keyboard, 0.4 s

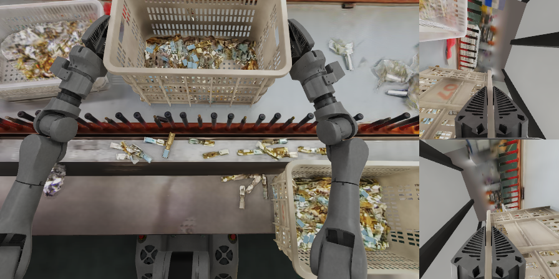R 250 544 503, -33 -8 94, -21 98 1, 15. L -289 543 506, 34 -7 94, -21 -98 0, 16. Camera 1004, 2 96 27, 100 -2 0

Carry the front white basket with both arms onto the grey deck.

R> f11 x15 L> d1 f11 x16
